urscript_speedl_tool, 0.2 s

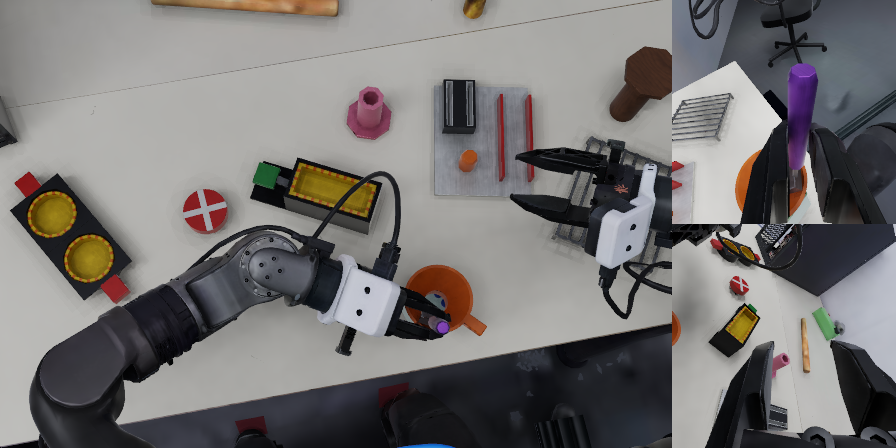R 173 734 248, -93 24 27, 2 -72 70, 33. L 93 803 127, 91 34 -26, -34 21 -92, 13. Camera 958, 0 96 27, 100 0 0

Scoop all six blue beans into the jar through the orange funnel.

speedl(in_tool([0.000, 0.000, 0.000, 0.00, 0.00, 0.00]), a=5) # right
rq_move(149) # right
speedl(in_tool([-0.003, 0.002, 0.002, 0.00, 0.00, 0.00]), a=5) # left
rq_move(255) # left
